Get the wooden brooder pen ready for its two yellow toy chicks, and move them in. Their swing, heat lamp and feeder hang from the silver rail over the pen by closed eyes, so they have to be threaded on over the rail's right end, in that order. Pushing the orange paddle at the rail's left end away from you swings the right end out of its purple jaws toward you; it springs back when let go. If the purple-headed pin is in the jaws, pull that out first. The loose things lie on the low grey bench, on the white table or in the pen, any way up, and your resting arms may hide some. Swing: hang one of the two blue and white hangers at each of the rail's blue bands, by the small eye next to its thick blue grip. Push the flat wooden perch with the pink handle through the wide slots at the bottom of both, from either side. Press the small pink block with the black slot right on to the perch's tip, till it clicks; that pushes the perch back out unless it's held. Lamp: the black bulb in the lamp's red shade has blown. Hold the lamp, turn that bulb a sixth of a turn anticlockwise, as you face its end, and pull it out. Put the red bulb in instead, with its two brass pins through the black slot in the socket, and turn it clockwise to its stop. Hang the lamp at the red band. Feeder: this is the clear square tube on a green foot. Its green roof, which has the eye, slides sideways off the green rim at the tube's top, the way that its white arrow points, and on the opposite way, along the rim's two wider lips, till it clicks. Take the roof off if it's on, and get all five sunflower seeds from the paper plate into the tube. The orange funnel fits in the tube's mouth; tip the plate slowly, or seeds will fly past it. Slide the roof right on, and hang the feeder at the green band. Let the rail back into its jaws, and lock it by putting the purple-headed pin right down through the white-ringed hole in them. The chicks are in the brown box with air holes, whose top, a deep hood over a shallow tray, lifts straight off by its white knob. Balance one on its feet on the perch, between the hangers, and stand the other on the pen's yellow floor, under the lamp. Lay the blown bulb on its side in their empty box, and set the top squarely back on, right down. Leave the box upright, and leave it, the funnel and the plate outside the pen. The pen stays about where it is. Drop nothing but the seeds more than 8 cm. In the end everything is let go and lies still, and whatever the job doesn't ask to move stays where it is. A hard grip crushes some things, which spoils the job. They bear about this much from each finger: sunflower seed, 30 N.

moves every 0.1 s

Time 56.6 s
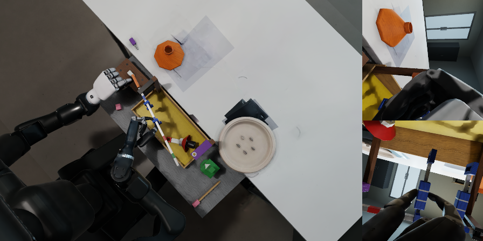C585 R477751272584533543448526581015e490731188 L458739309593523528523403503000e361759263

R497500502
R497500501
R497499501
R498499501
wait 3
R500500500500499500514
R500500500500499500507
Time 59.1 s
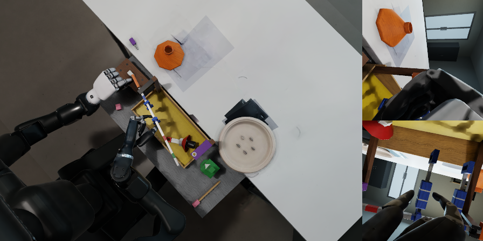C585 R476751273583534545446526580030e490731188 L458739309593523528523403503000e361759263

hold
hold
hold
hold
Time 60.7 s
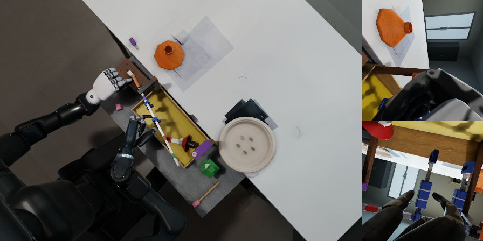C585 R476751272583533545446526580030e490731189 L458739309593523528523403503000e361759263

R485496493
R480493491
R477492491
R481494493
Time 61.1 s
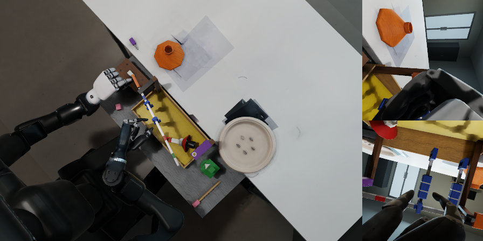C585 R470748269583533544447526580030e489732190 L458739309593523528523403503000e361759263

R486496495
R497501491500499502500 L498501498
R505506486499499503500 L496502497
R515512475497499503500e518497475 L495502497
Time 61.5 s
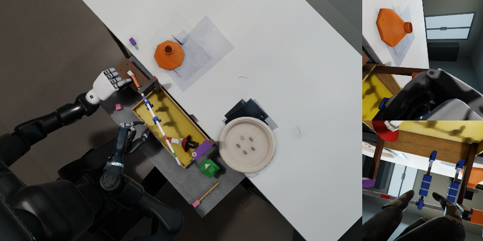C585 R469748265581536546444525579030e490733187 L458739308593523528523403503000e360759262

R520516468496499504500e523496466 L495501498500500501500
R526517462496499505500 L496500498
R529519457495499506500 L497501498
R531522454494499506500 L497501498
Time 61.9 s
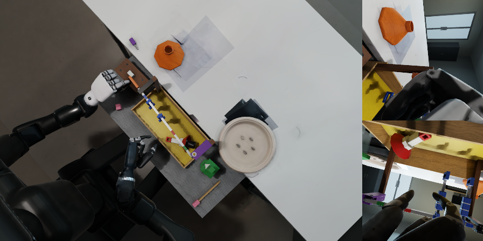C585 R475754253575544549438524575030e498730171 L456739307593523528523403504000e359759261

R532521453494499506500 L498501498
R532521452494500505500 L493502493
R533521452494500505500 L487502488
R533522452493500505500 L484506487506501506514
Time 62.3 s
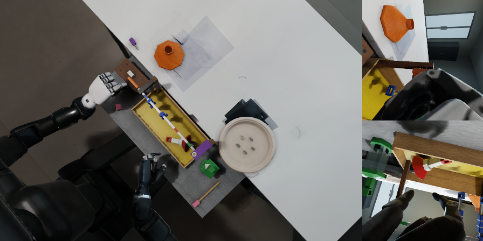C585 R484761237568554550432522570031e505724151 L454739304593524528524403502001e355758260

R536522451493501504500 L482512490511502512510
R535521451493501504500 L482518498518504519522
R534521451493500505500 L484522503523505524519
R533520451494500505500e497475451 L487523508526505526528
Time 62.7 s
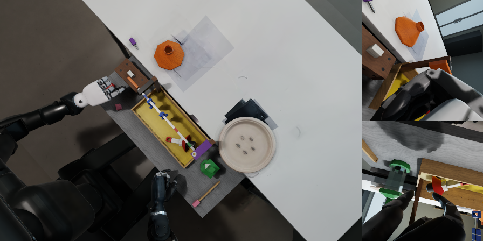C585 R493769222560563549427520565031e507715133 L448747303586540532549416476024e345753267

R534519451494500504500e494477455 L489521509526506525521
R531522449493500504505 L492523513527506524513
R530522449492500505505 L494525518528506523506
R530520453493500505500 L498527522528506521505
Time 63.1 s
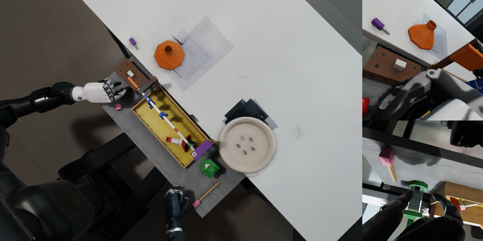C585 R503776205552572546422518560032e505707120 L445757308573552545568452445038e340745278

R530518455494500504500 L499528524529506521500
R525515461495500503500 L501525523526505519500
R521513467496500502500 L501521521523504516500
R514509478497500502500 L501515516516503511500
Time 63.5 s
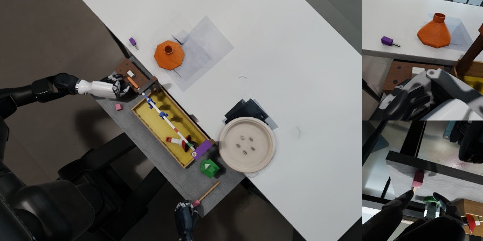C585 R511781192548577543420517558032e504702115 L446767315563550559572491431038e342740287

R509507485 L501510510510502508500
R504504493e497502496 L500504505505501504500
R501503496 L500501502
R499503497
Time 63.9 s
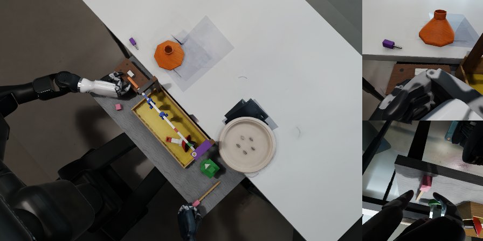C585 R513782190548577542421517559032e503702113 L446769317562549561571499430038e343739288

R498503497
R499502498
R500502499
hold
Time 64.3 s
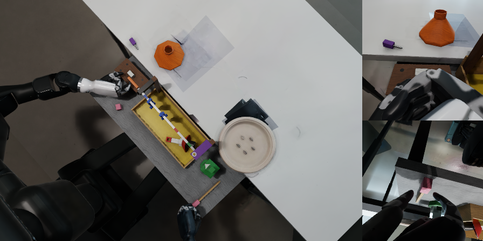C585 R513783189547578542421517558032e503702113 L446769317561549561571499430038e343738289

hold
hold
hold
hold
